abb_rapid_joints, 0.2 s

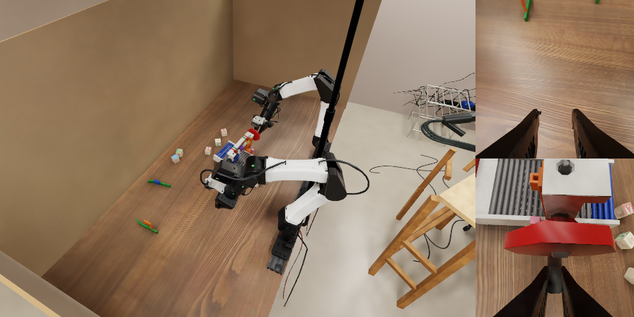R joints -2 92 61 -45 -34 -86, 325 -165 121, 21 55 -81, 98 -9 20, 13. L joints 20 64 58 -55 5 10, 260 328 202, 50 8 -86, 15 -99 0, 32. Camera -65 832 1046, 31 -62 -72, -90 -44 0
T_ROB_R: MoveAbsJ [-1.7,92.3,60.9,-44.8,-33.6,-85.8], vmax, fine, tool0;
T_ROB_R: g_MoveTo 13.5;
T_ROB_L: MoveAbsJ [20.1,63.6,57.5,-54.8,5.3,10.1], vmax, fine, tool0;
T_ROB_L: g_MoveTo 32.3;

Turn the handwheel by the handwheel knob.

T_ROB_R: MoveAbsJ [-1.5,88.5,59.2,-46.8,-33.7,-86.2], vmax, fine, tool0;
T_ROB_R: g_MoveTo 0.0;
T_ROB_L: g_MoveTo 33.1;
